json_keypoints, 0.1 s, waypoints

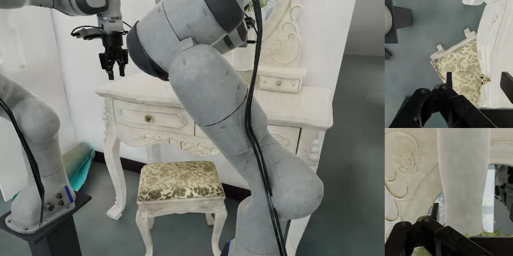R 612 -108 1027, 97 1 -26, -1 100 1, 88. L 330 291 849, 0 -1 -100, 100 0 0, 63. Camera -506 -416 1098, 83 38 -41, 41 -91 0
{"right": {"points": [496.5, -108.4, 1058.0, 612.8, -161.3, 1026.7, 612.1, -53.7, 1027.4]}, "left": {"points": [330.2, 291.2, 969.5, 371.6, 290.7, 849.4, 288.3, 290.6, 849.6]}}

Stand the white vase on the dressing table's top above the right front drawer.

{"right": {"points": [515.5, -113.2, 1084.3, 633.6, -162.9, 1054.8, 630.2, -55.9, 1055.3]}, "left": {"points": [330.7, 290.8, 969.5, 371.8, 290.6, 849.3, 288.4, 290.7, 849.7]}}
